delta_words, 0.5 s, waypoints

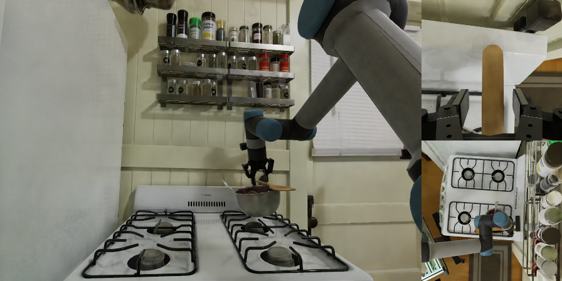R 210 89 933, 17 93 34, 97 -22 14, 43. Camera 229, 0 -8 100, 100 -2 0

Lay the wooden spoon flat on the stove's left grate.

R right 2 down 1 tipaway 0 close 40
